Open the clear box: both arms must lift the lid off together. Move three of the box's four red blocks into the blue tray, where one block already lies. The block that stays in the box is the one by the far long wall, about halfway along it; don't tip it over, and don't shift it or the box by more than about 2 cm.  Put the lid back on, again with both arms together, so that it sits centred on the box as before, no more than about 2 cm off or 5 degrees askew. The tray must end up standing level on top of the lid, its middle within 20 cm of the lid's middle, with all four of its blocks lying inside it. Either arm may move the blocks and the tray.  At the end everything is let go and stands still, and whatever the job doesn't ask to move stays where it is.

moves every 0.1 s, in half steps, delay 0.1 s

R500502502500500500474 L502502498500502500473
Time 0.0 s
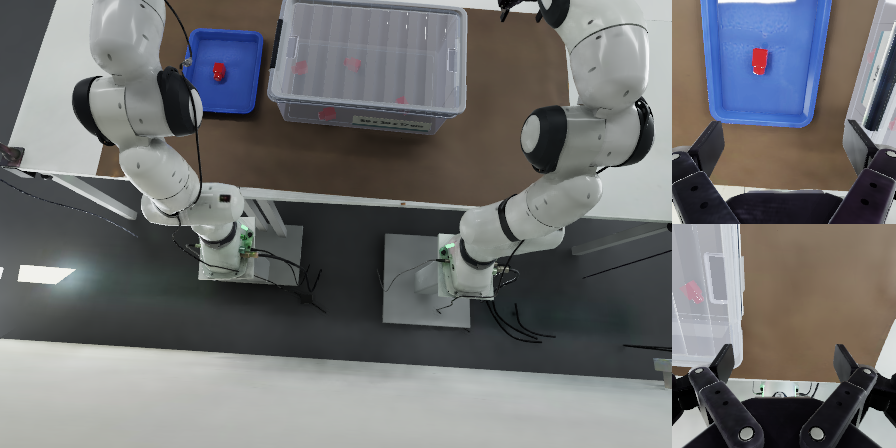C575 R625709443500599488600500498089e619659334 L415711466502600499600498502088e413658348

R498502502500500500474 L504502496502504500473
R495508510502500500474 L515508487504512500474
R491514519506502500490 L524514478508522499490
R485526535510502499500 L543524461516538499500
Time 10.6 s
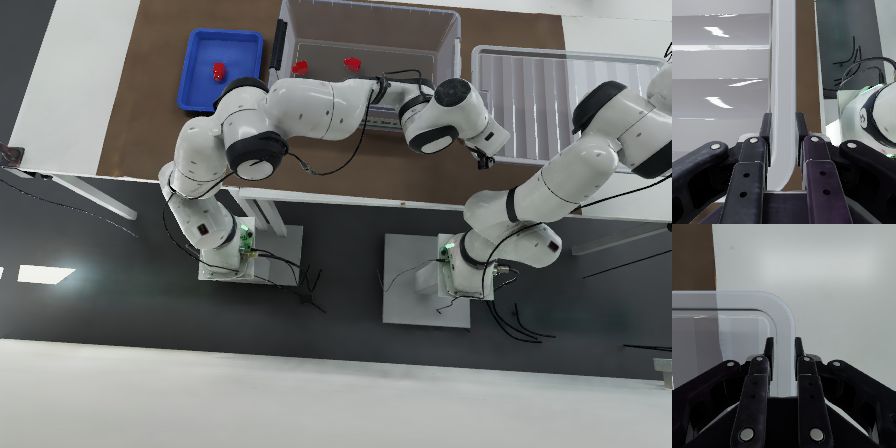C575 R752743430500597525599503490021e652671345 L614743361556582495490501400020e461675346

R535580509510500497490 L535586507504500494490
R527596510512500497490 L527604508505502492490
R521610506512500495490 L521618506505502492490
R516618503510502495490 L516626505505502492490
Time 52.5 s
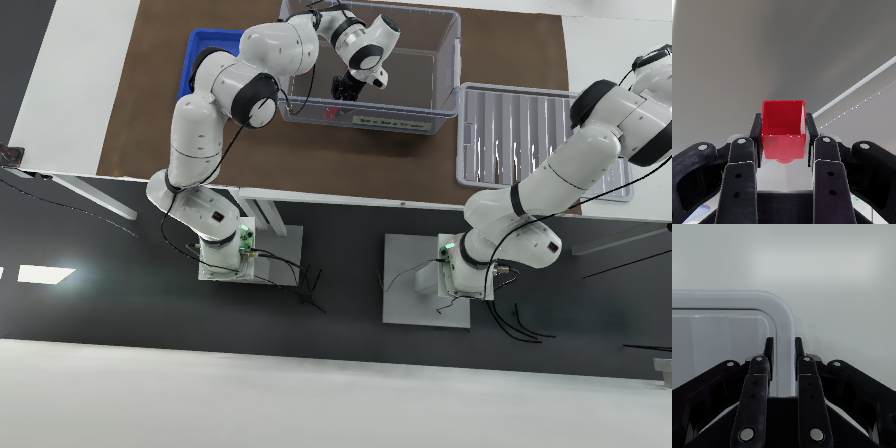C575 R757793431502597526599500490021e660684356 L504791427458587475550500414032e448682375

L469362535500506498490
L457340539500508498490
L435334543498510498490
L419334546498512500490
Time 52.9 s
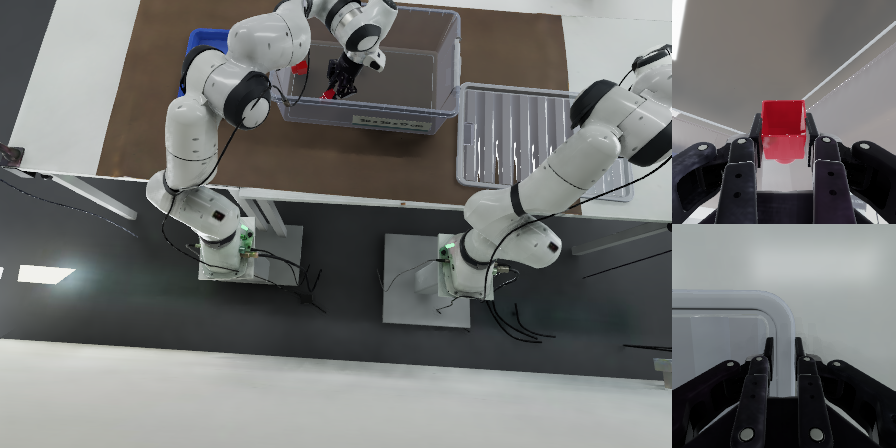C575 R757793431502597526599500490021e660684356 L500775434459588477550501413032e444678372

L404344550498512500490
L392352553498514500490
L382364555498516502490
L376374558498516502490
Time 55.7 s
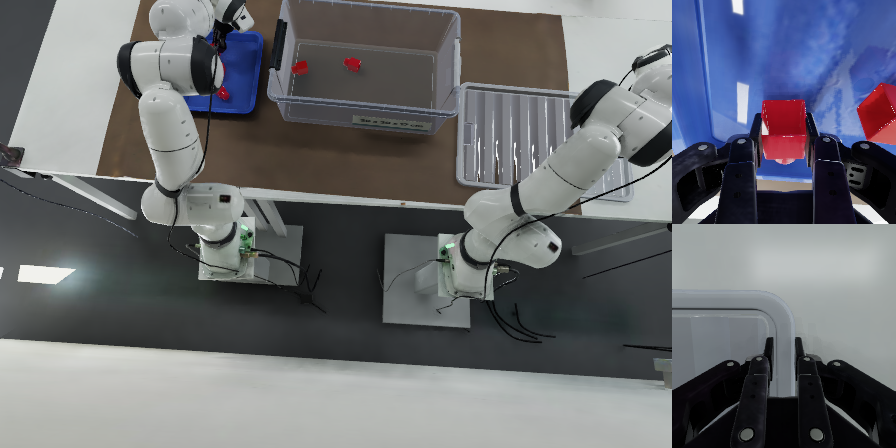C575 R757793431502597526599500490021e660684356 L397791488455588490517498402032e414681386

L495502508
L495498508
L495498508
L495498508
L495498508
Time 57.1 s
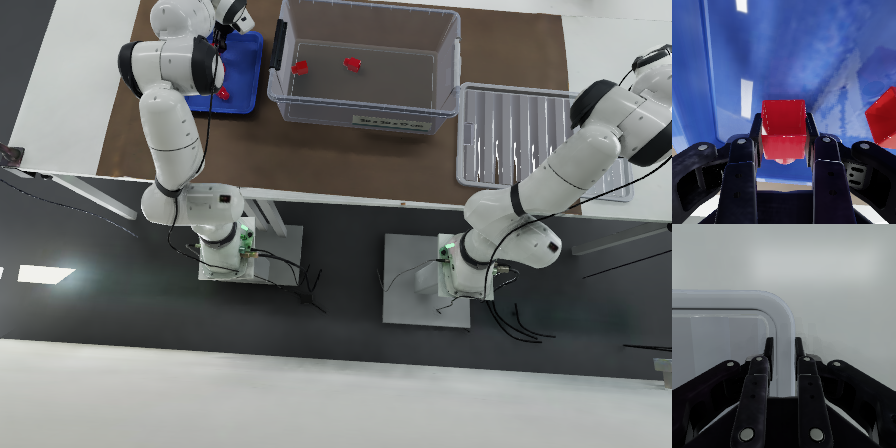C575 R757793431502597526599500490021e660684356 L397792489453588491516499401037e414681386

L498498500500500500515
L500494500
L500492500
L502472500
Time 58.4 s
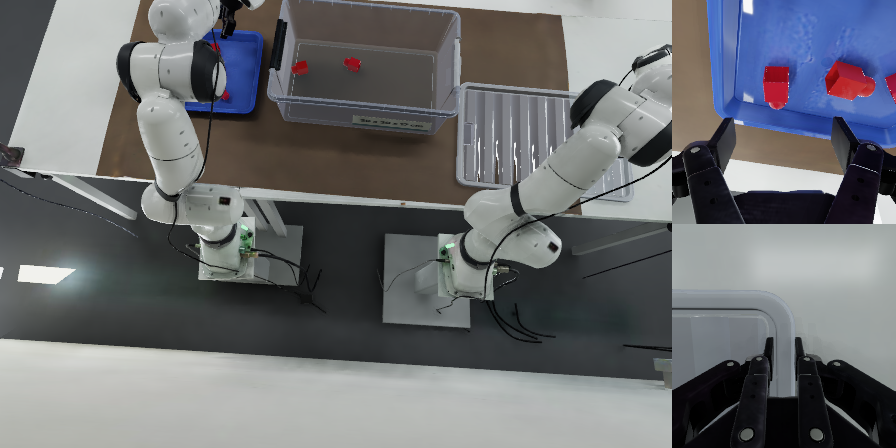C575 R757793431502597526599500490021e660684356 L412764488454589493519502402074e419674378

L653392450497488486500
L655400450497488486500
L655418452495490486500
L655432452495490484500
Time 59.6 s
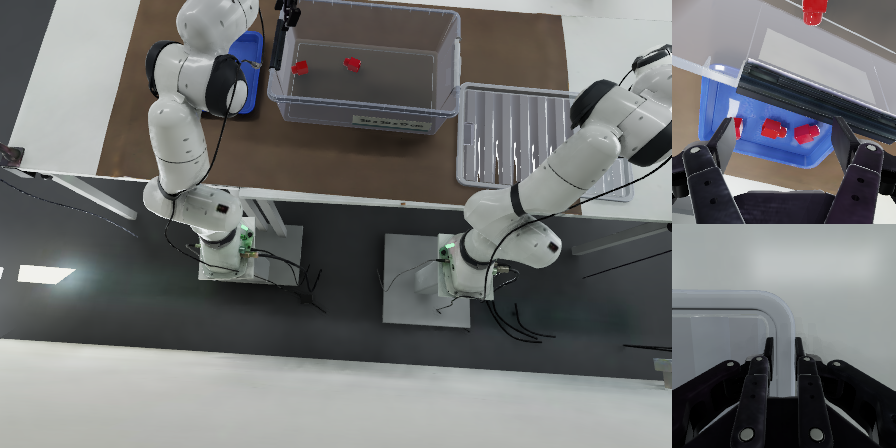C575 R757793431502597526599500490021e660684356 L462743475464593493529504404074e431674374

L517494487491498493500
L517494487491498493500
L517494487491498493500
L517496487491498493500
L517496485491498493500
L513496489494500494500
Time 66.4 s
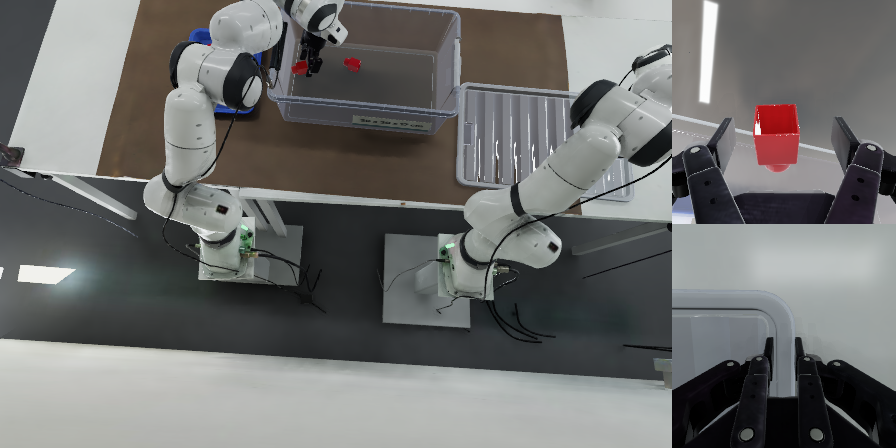C575 R757793431503597526600500490021e660684356 L478792470469594485530495405074e437686385

L489508507510500505460
L489508507508500505460
L489508507508500505460
L489508507508500505460
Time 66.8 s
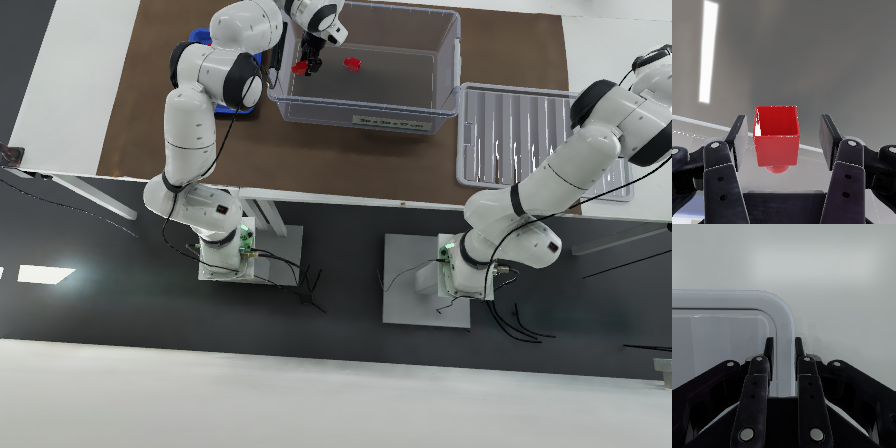C575 R757793431503597526600500490021e660684356 L478792470469594485530495405042e437686385

L489508507508500505460
L489508507508500505466
L488508505508500505467
L488508503506500504468
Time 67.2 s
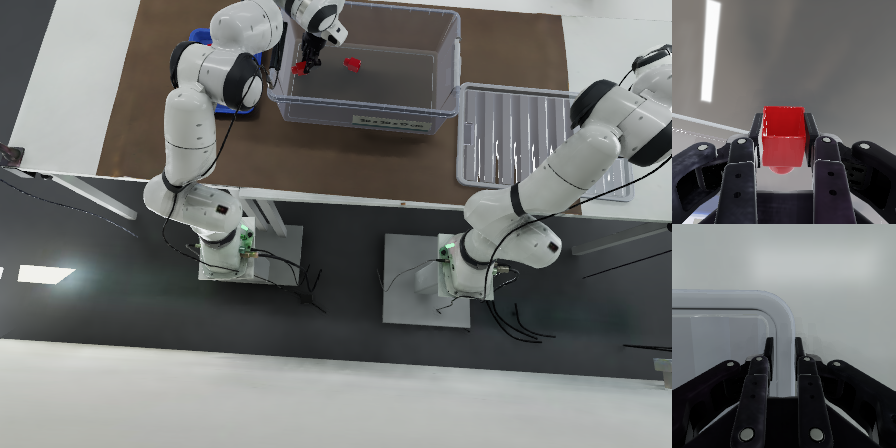C575 R757793431503597526600500490021e660684356 L478792470468594486530496405032e437686385

L488508503506500504468
L488508503506500504490
L488508503506500504490
L488508503506500504490
L488508503506500504490
L488508503506500504490
L490504503506500502490
L490500503
L496482502
L500464502
L506428502
L512394499
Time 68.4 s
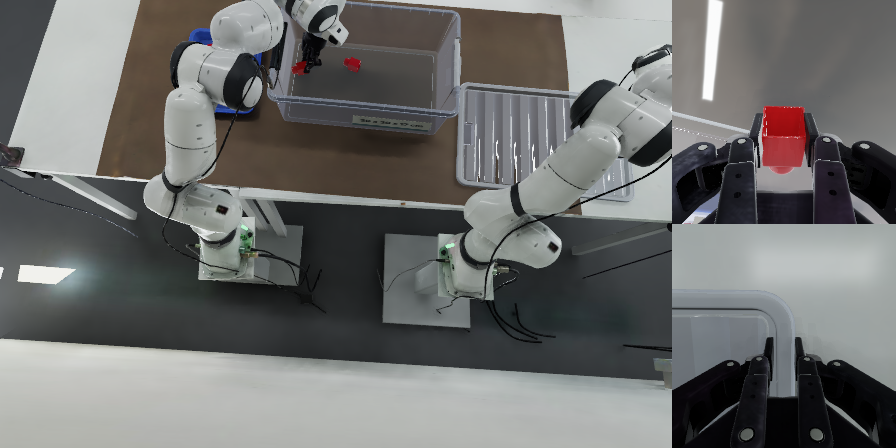C575 R757793431503597526600500490021e660684356 L478791471468594487530498405032e437686385

L514352495502502504490
L515326489
L509312487500506502490
L503310490498510500490
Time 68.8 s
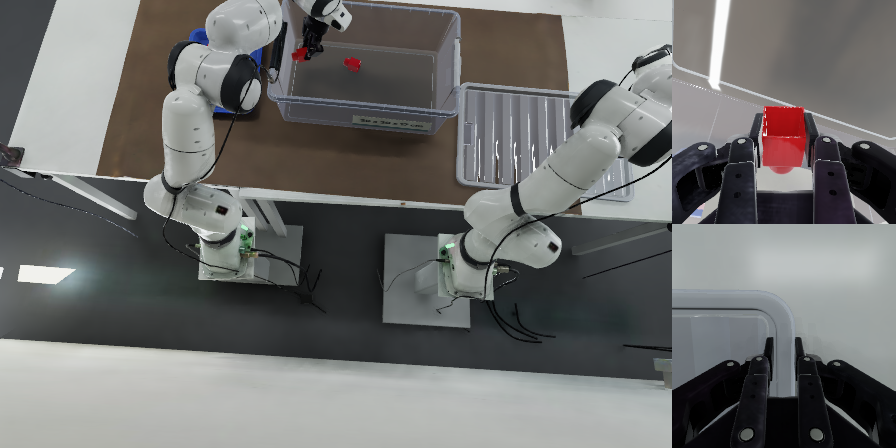C575 R757793431503597526600500490021e660684356 L480770472466594490530501405032e437682381

L483326491496520498490
L466342497496528498490
L438372501496542498490
L414394505496552500490
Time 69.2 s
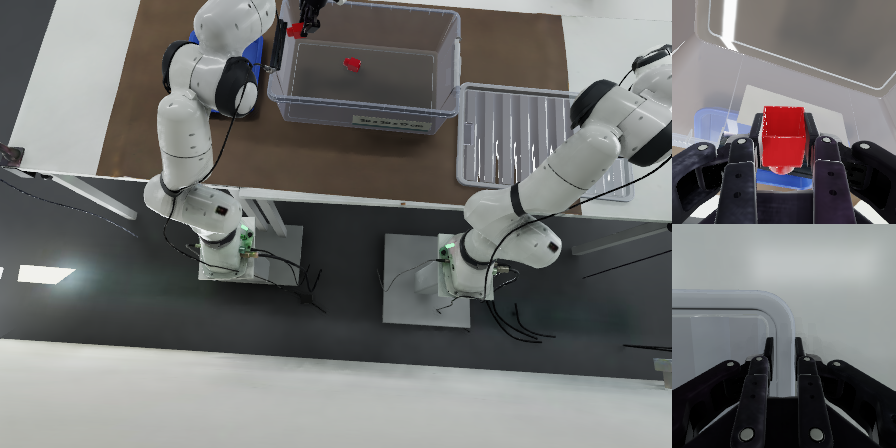C575 R757793431503597526600500490021e660684356 L477746474467594494519501402032e435677376

L382430509496566502490
L364460509498576502490
L356502505498582502490
L351530496500584504490
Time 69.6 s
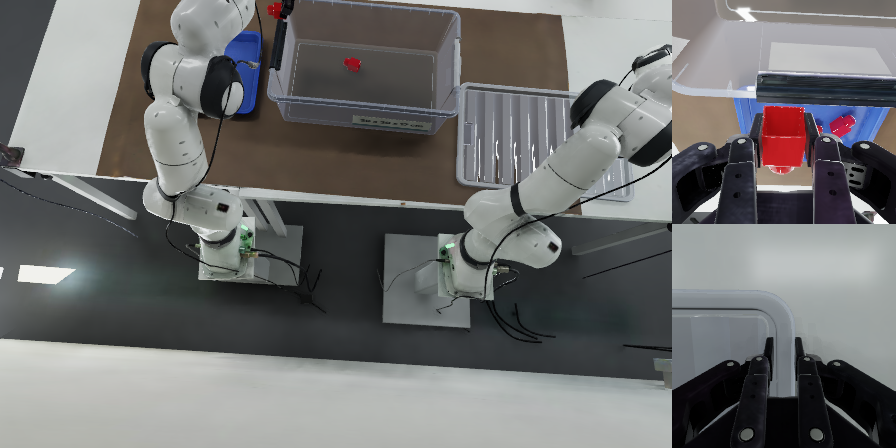C575 R757793431503597526600500490021e660684356 L460738481468595505484499401032e428670370

L359562489500582506490
L366584484500578506490
L376606482500574506490
L382618483502570504490
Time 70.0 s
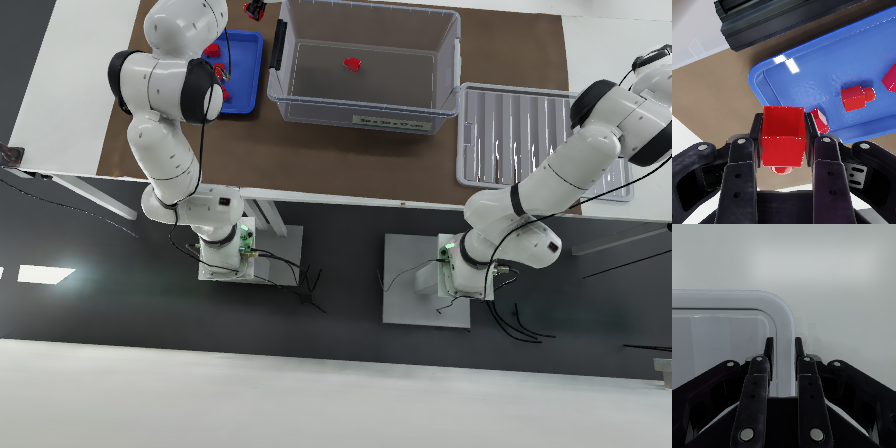C575 R757793431503597526600500490021e660684356 L442748484471594516450499413032e420664362

L394622484502564504490
L405622485502558504490
L423612486502548504490
L439606491502540502490
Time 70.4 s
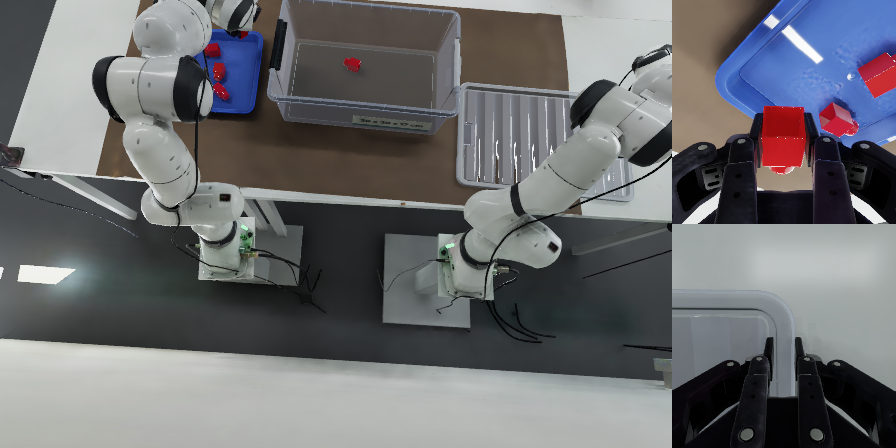C575 R757793431503597526600500490021e660684356 L425768485477594524426499433032e416663361

L461598495500528502490
L476592500500520502490
L490576503500514502490
L496562504502510500490
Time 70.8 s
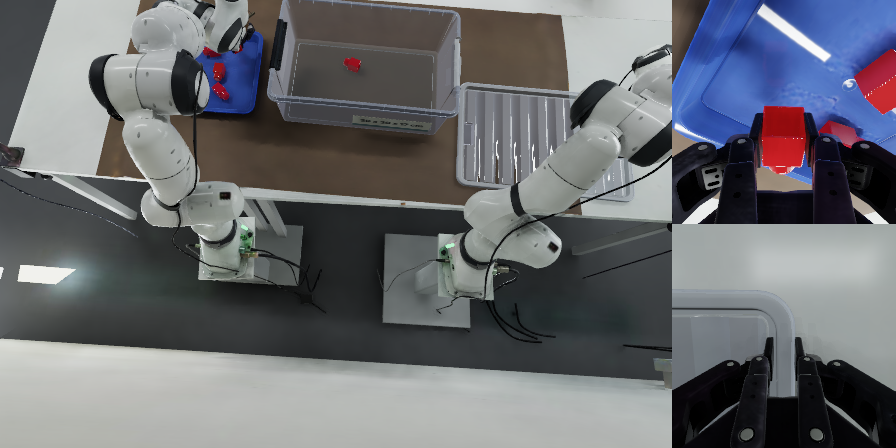C575 R757793431503597526600500490021e660684356 L419784483480594527417499444032e413665365

L498542504
L496528504
L496514502
L496508502
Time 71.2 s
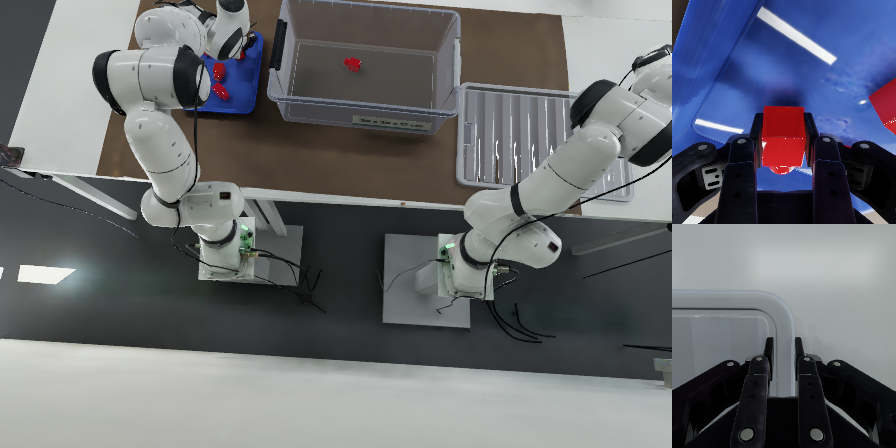C575 R757793431503597526599500490021e660684356 L419791484481594527415499447032e412667369

L498504502
hold
hold
hold
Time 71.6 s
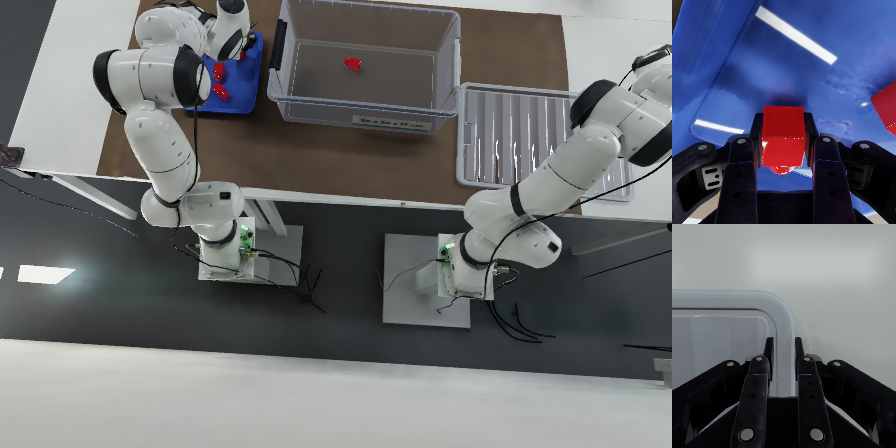C575 R757793431503597526599500490021e660684356 L419792484481594527415498447032e412667369

hold
hold
hold
hold
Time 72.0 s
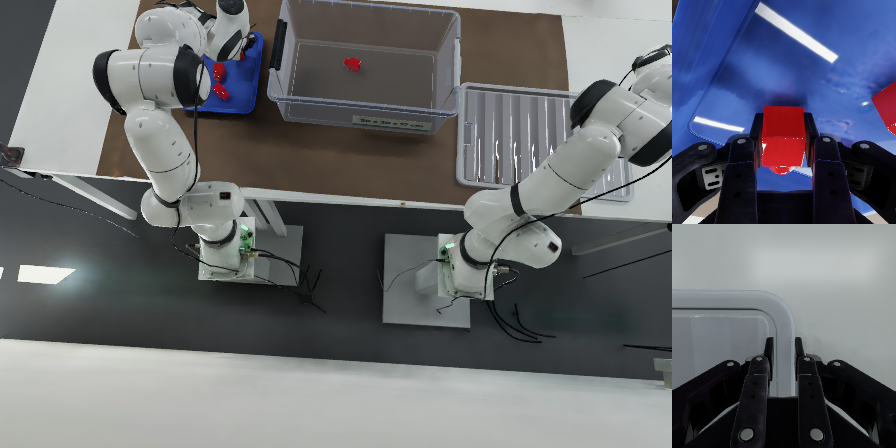C575 R757793431503597526599500490021e660684356 L418792484481594528415499447032e412667369

hold
hold
hold
hold
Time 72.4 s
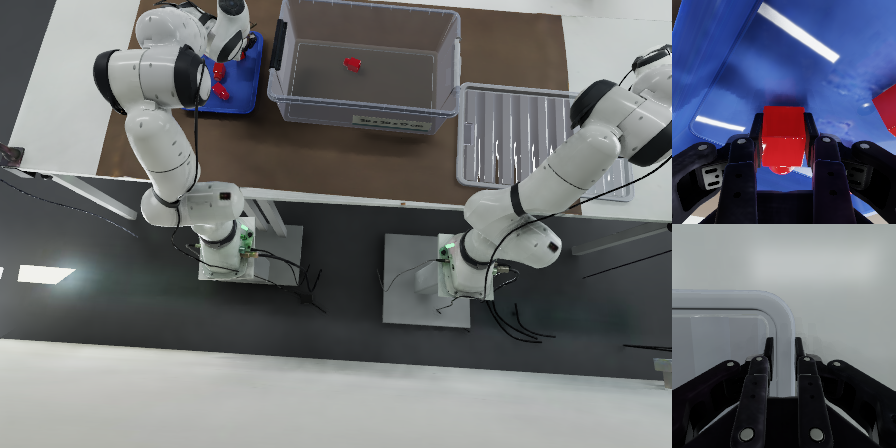C575 R757793431503597526599500490021e660684356 L419792484481594529415499447032e412667369

hold
L498498498500500500520
L498498498500500500520
L500498498500500500520
L500498498500500500515
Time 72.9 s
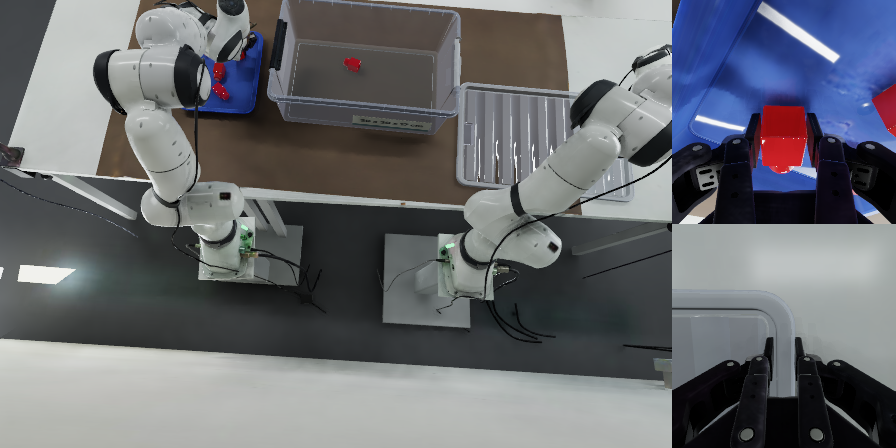C575 R757793431503597526599500490021e660684356 L419792484481594529416499446049e412667369

L500494498
L500490498
L500472498
L502452498
L508416493498498500500
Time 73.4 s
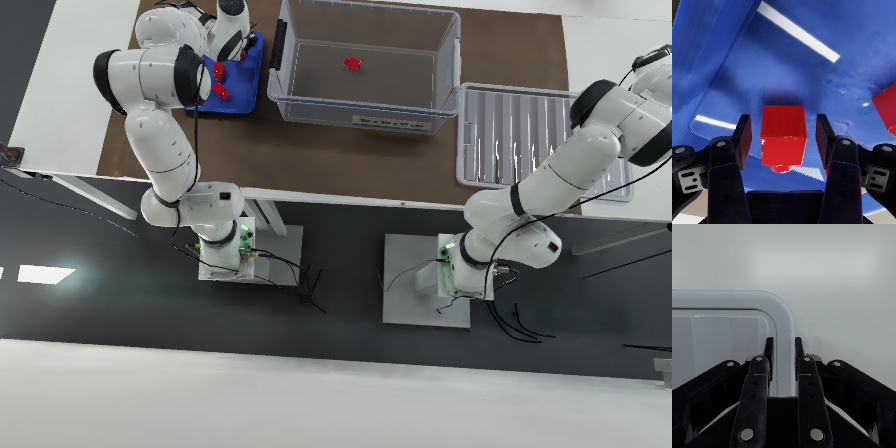C575 R757793431503597526599500490021e660684356 L419792484481594529416499446052e412667369

L515386489
L528356474492498499510
L539336463492498499510
L554328450488496497510
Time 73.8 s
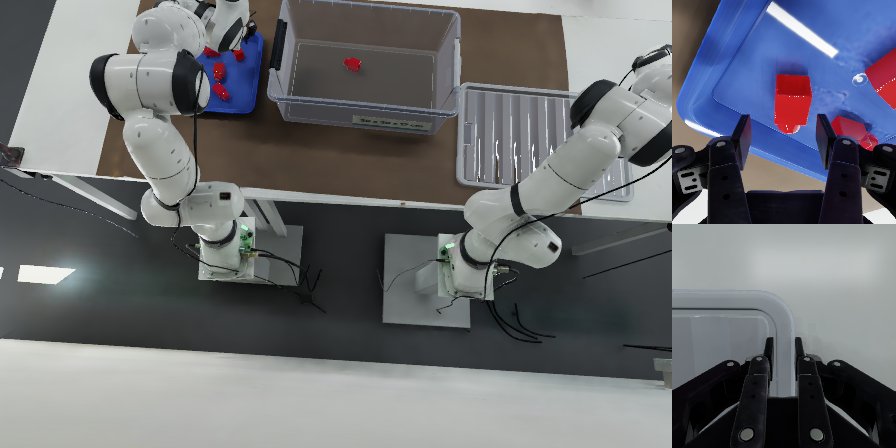C575 R757793431503597526599500490021e660684356 L421778485481594529417500444057e414664362

L566328441488494495500
L585344431485494493500
L599362426483494489500
L616392417481492487500
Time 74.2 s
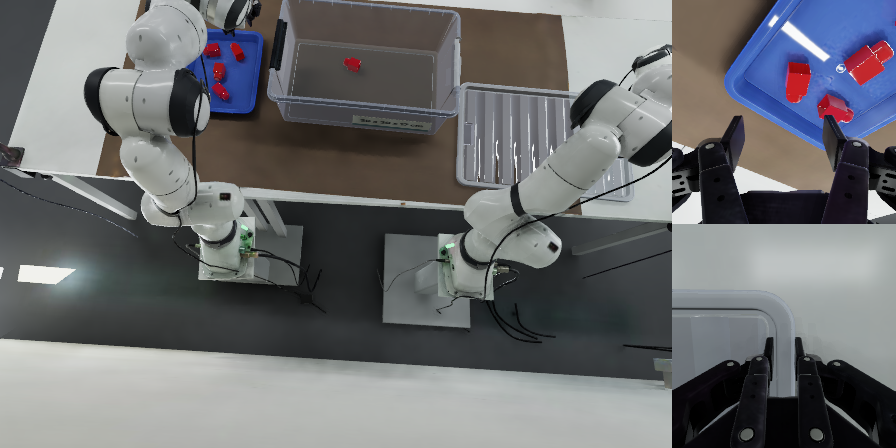C575 R757793431503597526599500490021e660684356 L430754479481595525420500440062e417659350

L626416412481488485500
L639444405479484486500
L650464398479484484500
L658478393478482482500
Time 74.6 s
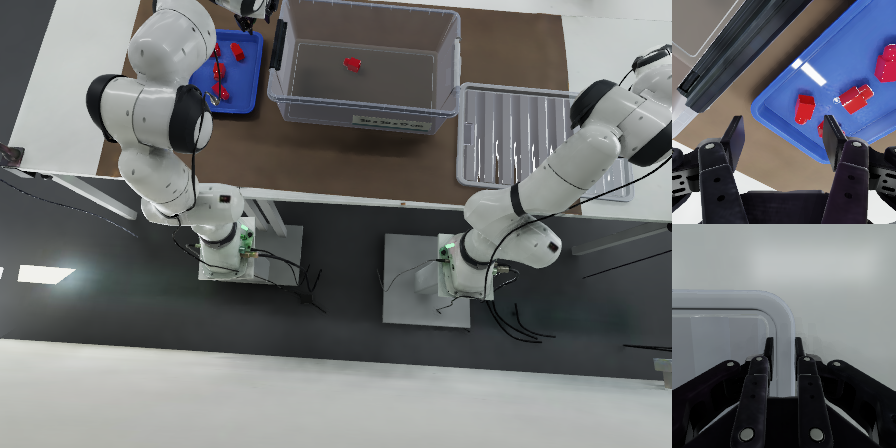C575 R757793431503597526599500490021e660684356 L449742467485597517424500435062e419657344

L660486389478482482500
L658488385478482482500
L658488385478482480500
L660488385478482480500
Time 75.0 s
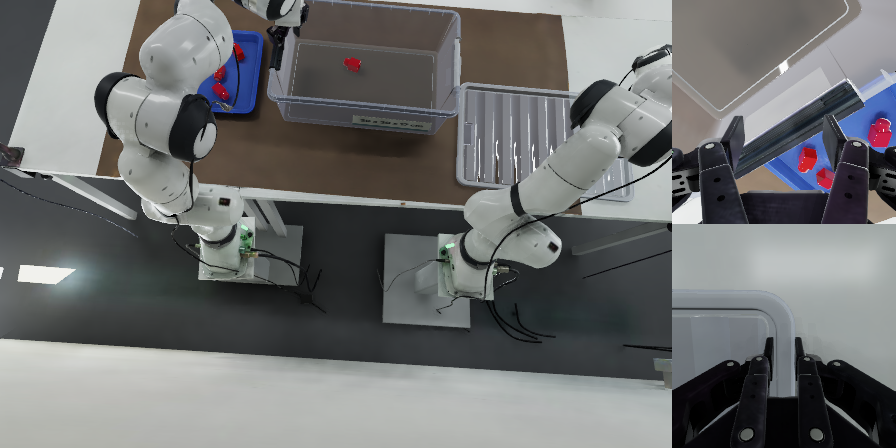C575 R757793431503597526599500490021e660684356 L473741453492599508432500427062e422657342

L660488385478482480500
L660488387478482480500
L662488389478484480500
L662490391478484478500
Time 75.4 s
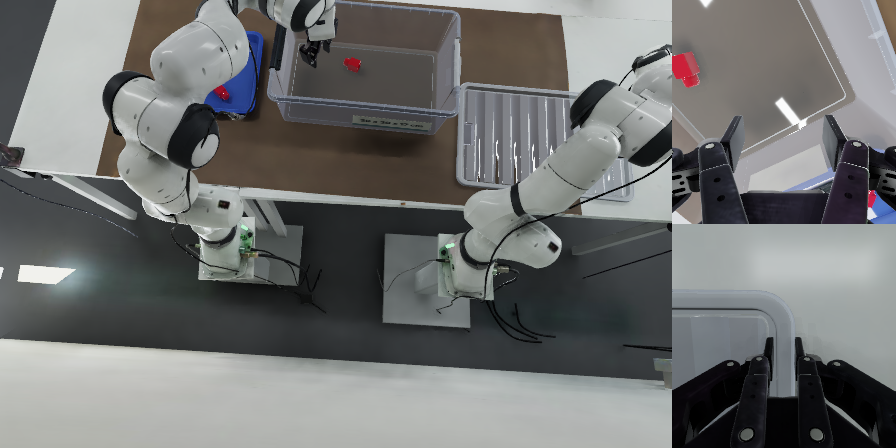C575 R757793431503597526599500490021e660684356 L499741436502600501442502419062e425657340

L666492393478484478500
L668494395478484478500
L673496398480484475500
L677496400480484473500
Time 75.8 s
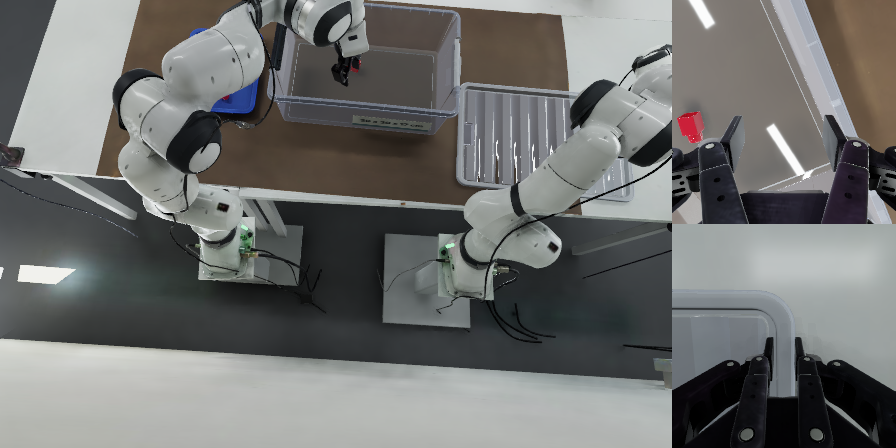C575 R757793431503597526599500490021e660684356 L518740423510599495450501414062e427658340

L677496400482484473500
L677496400482484473500
L677494398482484473500
L674492396482484473500
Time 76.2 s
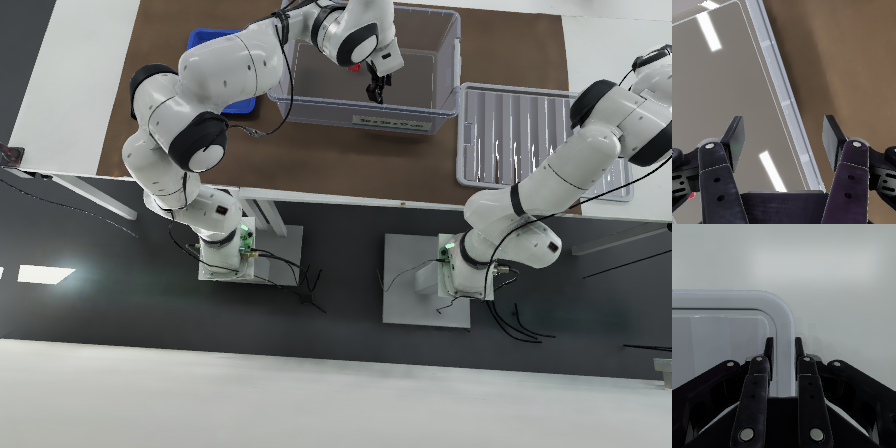C575 R757793431503597526599500490021e660684356 L546741407524597493461503408062e432659344

L674492396482484473500
L674494396482486473500
L673500398484486475500
L669512405486486477500
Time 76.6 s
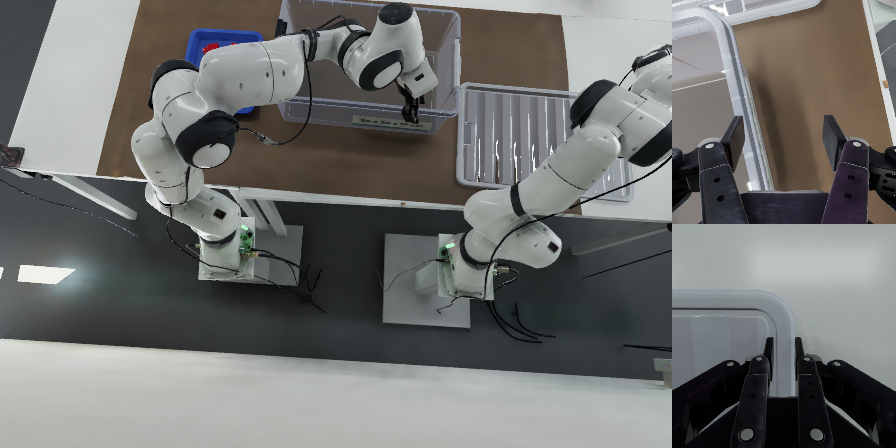C575 R757793431503597526599500490021e660684356 L567741393535593491469502405062e437662347

L667524407486486477500
L662542411488486477500
L656558418488486479500
L645580426490488481500
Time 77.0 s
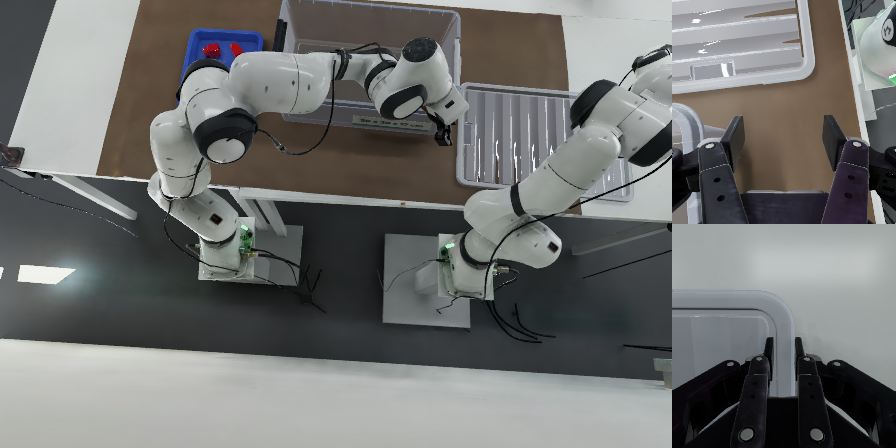C575 R757793431503597526599500490021e660684356 L589746379546588492479502402062e447668352

L635596433490488481500
L620610444493490483500
L609618453495490484500
L590616467495492488500
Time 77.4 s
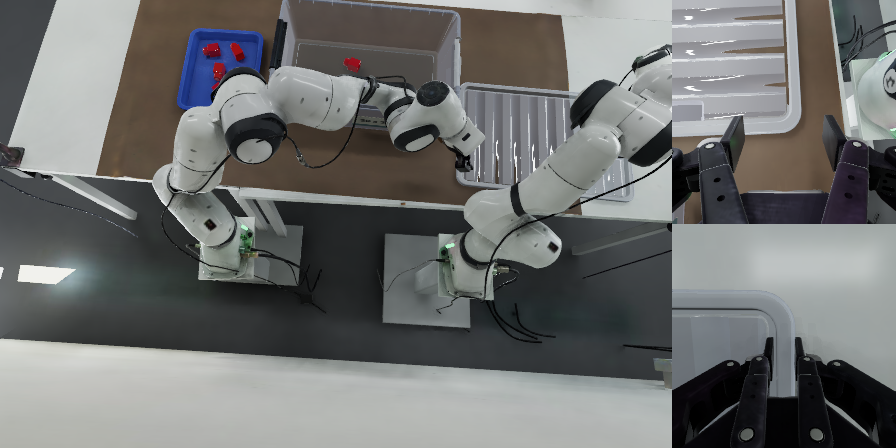C575 R757793431503597526599500490021e660684356 L607762367554584493486501401062e460677355

L576614476495494490500
L557598489497496492500
L544586499498496494500
L533566505
